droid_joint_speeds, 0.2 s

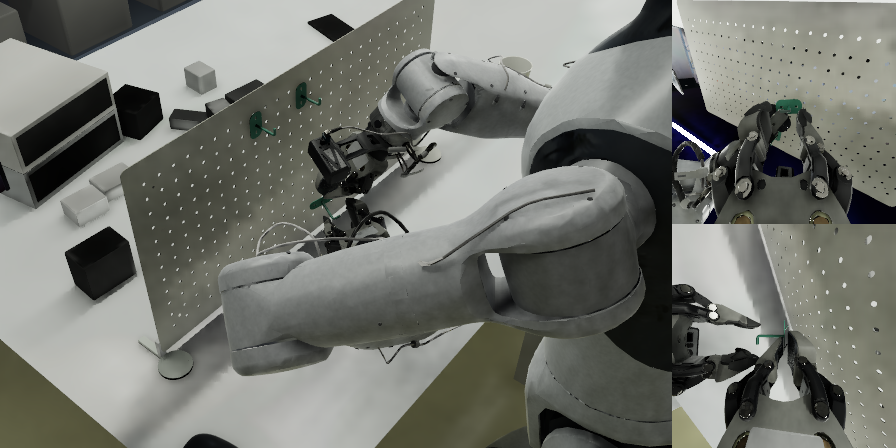R joints -49 -69 45 -103 -65 -25 70, 466 3 182, 45 45 -77, 89 -31 33, 5. L joints 18 -59 32 -106 158 -42 -56, 427 21 163, 87 -45 -22, 41 89 -18, 31. Camera -142 739 989, 46 -58 -67, -78 -63 0

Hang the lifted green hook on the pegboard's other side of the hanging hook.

[0.00, 0.00, 0.00, 0.00, 0.00, 0.00, 0.00, 1.00, -0.16, -0.09, 0.12, 0.03, -0.23, 0.06, -0.03, 0.74]
